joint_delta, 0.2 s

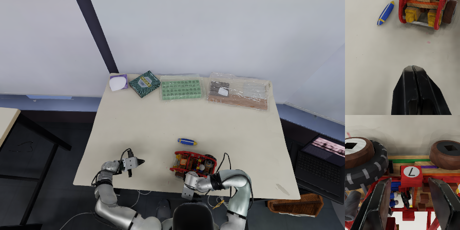R joints -103 -37 95 -31 -8 32 73, 231 -24 83, 24 -6 -97, 26 97 0, 41. L joints -83 85 -124 31 -84 -48 -64, 291 223 111, 32 -78 -54, -95 -24 -22, 0. Camera 71 60 1021, 48 2 -88, 4 -100 0

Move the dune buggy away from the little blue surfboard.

R511511515510484503488499
